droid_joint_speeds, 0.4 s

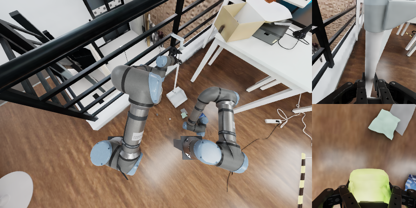R joints -107 -188 -119 37 90 -68, 226 -492 88, -1 0 -100, 76 -65 0, 72. L joints -109 -145 -80 8 68 6, 757 -231 629, 57 -60 -56, -65 -75 14, 21. Camera 78 -7 1322, 33 0 -94, -1 -100 0

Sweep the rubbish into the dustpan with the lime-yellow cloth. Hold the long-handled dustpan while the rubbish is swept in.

[0.12, 0.03, 0.00, -0.04, 0.00, 0.40, 0.30, 0.02, 0.01, 0.00, -0.05, -0.07, 0.07, 1.00]
